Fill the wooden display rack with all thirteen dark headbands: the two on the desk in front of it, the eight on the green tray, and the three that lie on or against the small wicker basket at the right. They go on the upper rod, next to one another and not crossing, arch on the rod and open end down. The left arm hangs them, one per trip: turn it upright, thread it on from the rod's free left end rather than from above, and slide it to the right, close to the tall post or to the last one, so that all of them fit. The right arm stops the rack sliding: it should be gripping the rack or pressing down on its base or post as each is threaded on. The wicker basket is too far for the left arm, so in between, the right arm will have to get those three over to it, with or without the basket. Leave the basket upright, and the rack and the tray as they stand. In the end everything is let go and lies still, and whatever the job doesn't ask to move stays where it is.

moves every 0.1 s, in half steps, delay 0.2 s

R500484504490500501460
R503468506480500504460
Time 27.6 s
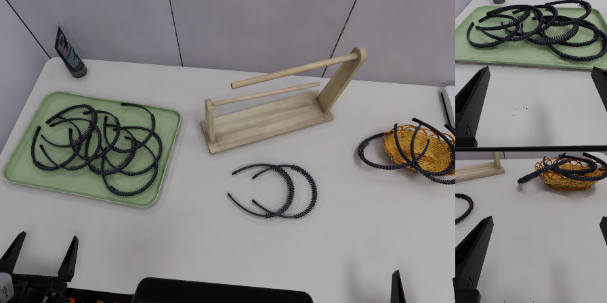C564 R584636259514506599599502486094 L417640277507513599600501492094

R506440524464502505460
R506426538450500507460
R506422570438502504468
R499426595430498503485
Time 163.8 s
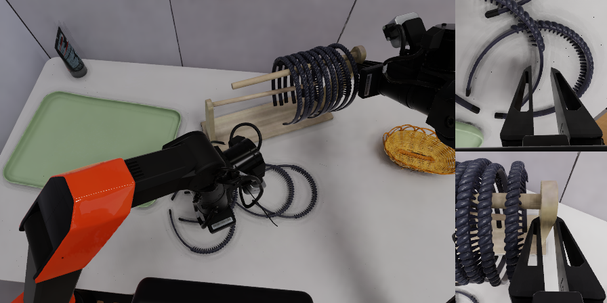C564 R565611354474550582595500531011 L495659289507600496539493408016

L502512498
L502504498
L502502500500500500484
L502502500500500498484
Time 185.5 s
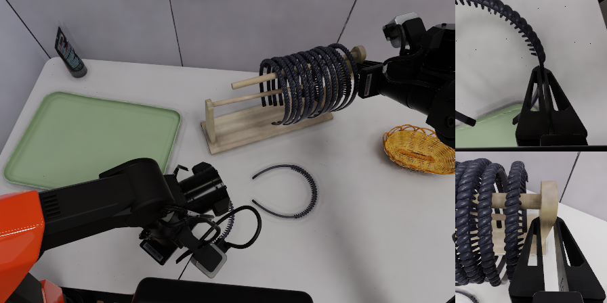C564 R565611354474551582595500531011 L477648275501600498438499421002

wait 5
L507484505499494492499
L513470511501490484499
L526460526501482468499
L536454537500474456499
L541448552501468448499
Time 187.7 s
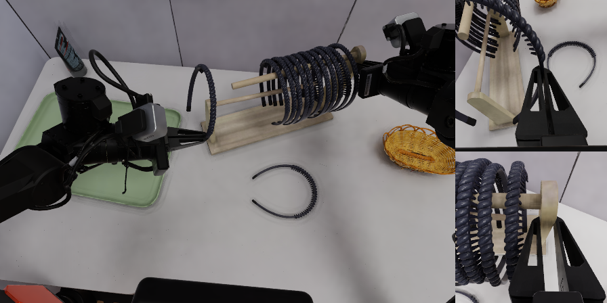C564 R565611354474551582595500531011 L490606313594521526521521405002

L514504543502494476499
L548530536497498492499
L565538528
L568534522
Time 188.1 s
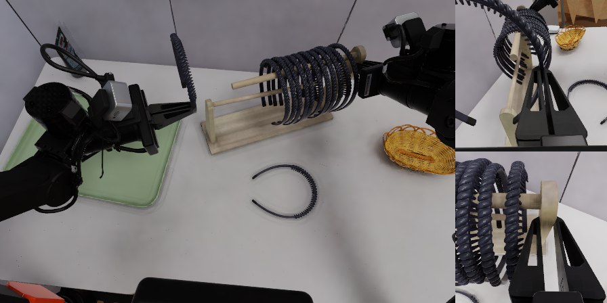C564 R565611354474551582595500531011 L490602321595501531530518406002

L566530522
L554544519
L546560516
L549564511496500500499
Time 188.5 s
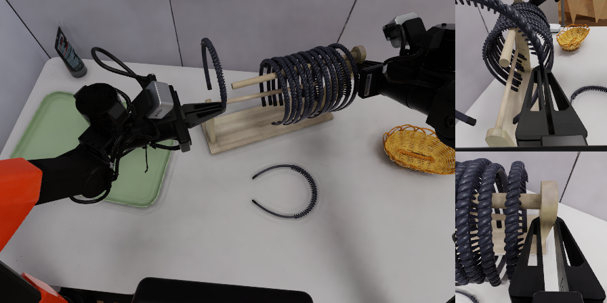C564 R565611354474551582595500531011 L502608325595501530530518406002

L557562507492500501499
L568550500486500497499
L574538499479500494499
L572522501486502495499
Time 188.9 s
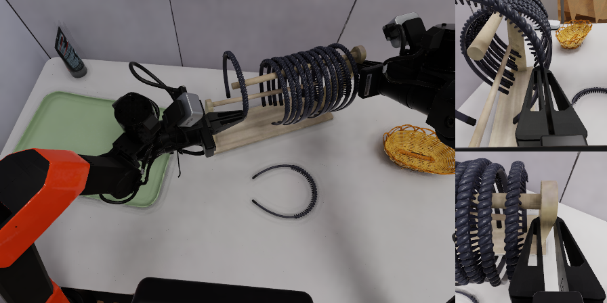C564 R565611354474551582595500531011 L512617326595501531531512406002

L565514508490500497499
L541512510
L521512506
L507512505
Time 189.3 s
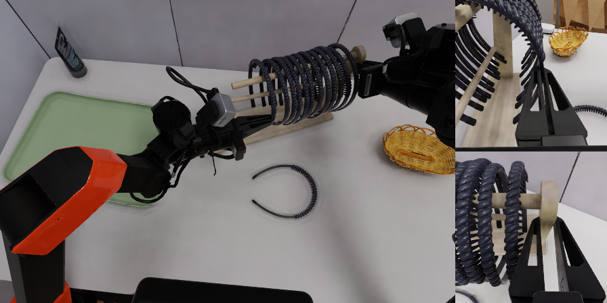C564 R565611354474551582595500531011 L525619326595500530530504405002

L503506506
hold
hold
hold
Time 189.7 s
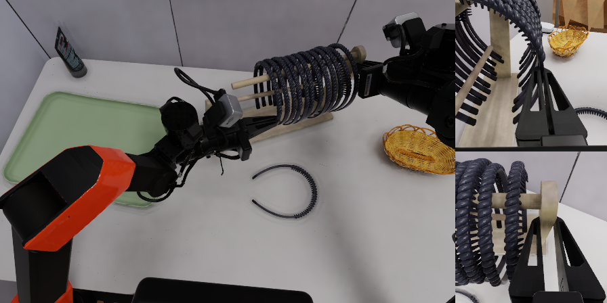C564 R565611354474551582595500531011 L525621327595501530530504405002

hold
L498500502502500500516
L498500500500500500516
L500502500500500502512
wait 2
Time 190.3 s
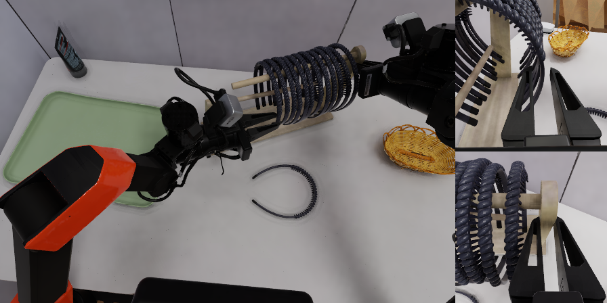C564 R565611354474551582595500531011 L526621327595501530530504405017

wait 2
L477500492
L457500486
L472522462489498515500
L501540442479496532500
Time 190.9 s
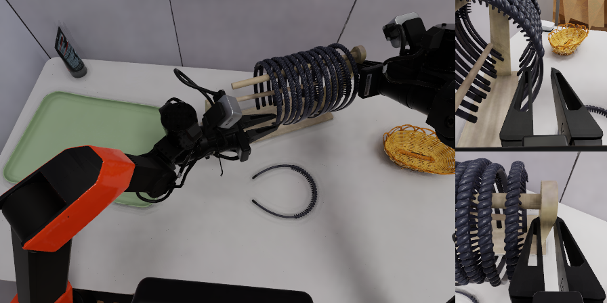C564 R565611354474551582595500531011 L523622326595502530530503405017

L537558424472496547500
L553560427471496553500
L562550430475498555500
L564548434477498554500
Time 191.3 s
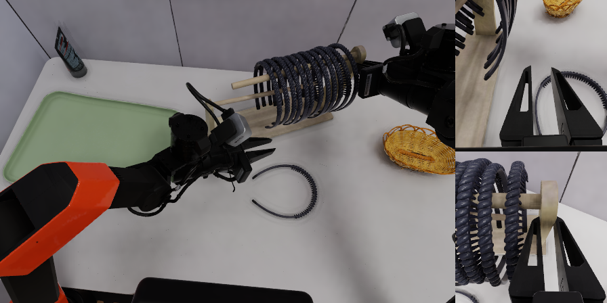C564 R565611354474551582595500531011 L526635314588536532535496407017

L562544432479496556500
L556546431481494560500
L542542430487494557500
L532540431493492553500
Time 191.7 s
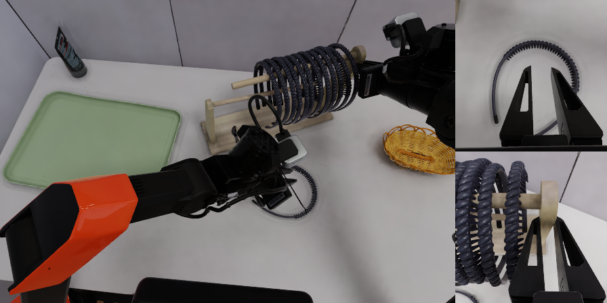C564 R565611354474551582595500531011 L536642301565571527540498409017

L517540440496494545500
L507542451497494536500
L503542472498496524500
L505540486499498514500
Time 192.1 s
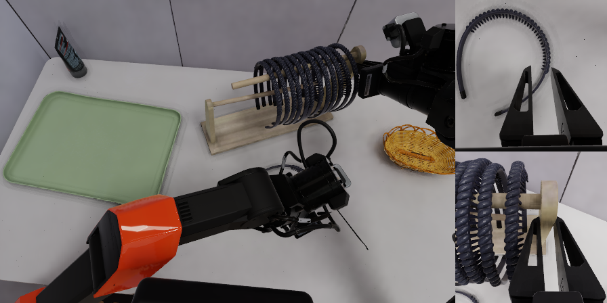C564 R565611354474551582595500531011 L538647290538588527545508411017

L501528494501498508500
L500512498
hold
hold
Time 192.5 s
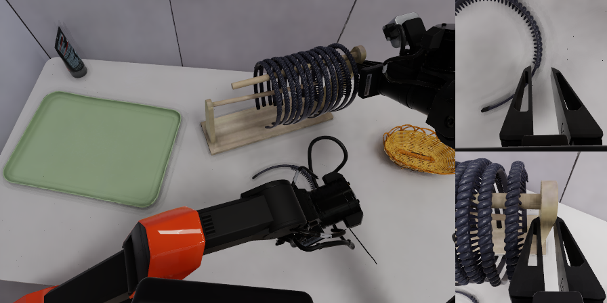C564 R565611354474551582595500531011 L539653288532591528545512411017

hold
L506520503
L515540509
L515550513
L511552513
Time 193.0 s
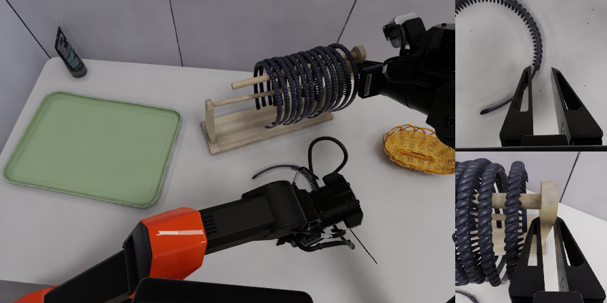C564 R565611354474551582595500531011 L540655289533590528545511412017

L507542511
L505530510
L503516506
L500510502
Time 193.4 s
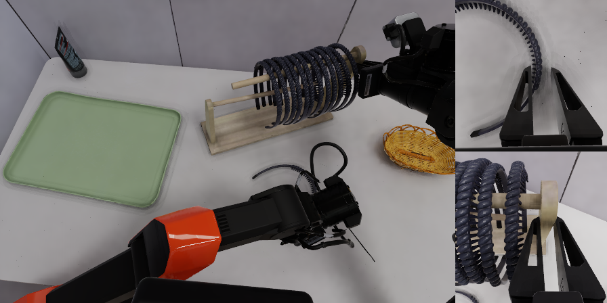C564 R565611354474551582595500531011 L542662290532590529545512412017

L500504502500500502483
L498504502500500502483
L500504502500500500494
hold
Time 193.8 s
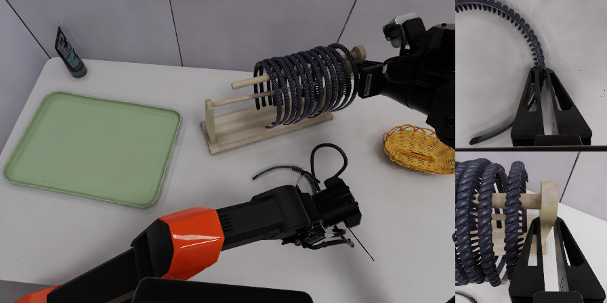C564 R565611354474551582595500531011 L543662290532590528545512412005

hold
hold
L496492500
L494482499
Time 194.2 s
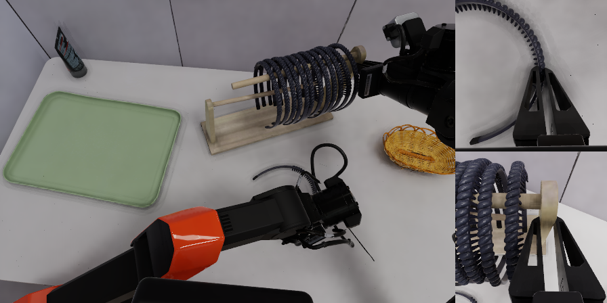C564 R565611354474551582595500531011 L543663290532590529545512412004

L486464497
L484450496
L483436494
L483432494
L489454495
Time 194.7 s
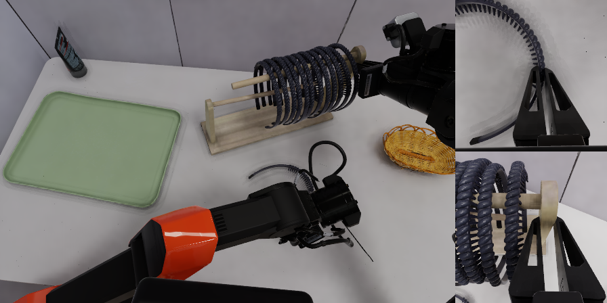C564 R565611354474551582595500531011 L539657289530591528545512411004

L498478498
L502492500
hold
hold
